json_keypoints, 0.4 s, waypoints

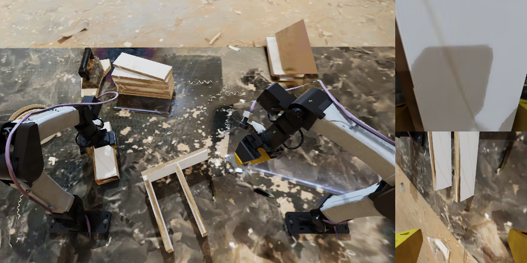R 125 -142 241, -33 59 -73, 33 -65 -68, 75. L 271 376 32, 0 0 -100, 31 -95 0, 79. Camera -155 -11 859, 52 1 -85, 1 -100 -1
{"right": {"points": [164.3, -213.2, 329.0, 108.8, -110.7, 273.3, 140.6, -173.1, 208.5]}, "left": {"points": [271.1, 375.9, 152.2, 286.3, 328.6, 32.3, 255.4, 422.5, 32.1]}}

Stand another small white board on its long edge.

{"right": {"points": [175.0, -193.8, 329.6, 125.3, -103.4, 261.5, 145.6, -142.2, 221.2]}, "left": {"points": [257.1, 351.1, 197.2, 270.1, 310.7, 77.1, 242.2, 391.7, 77.4]}}
